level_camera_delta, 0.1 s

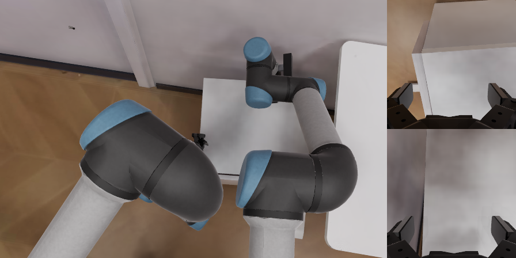R 294 1229 438, 40 91 -8, -6 -6 -100, 85. L 34 1199 182, 34 94 4, 10 -8 99, 85. Camera 989, 0 97 23, 100 0 0

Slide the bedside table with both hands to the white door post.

R500500500500500500499 L508507499499498500500
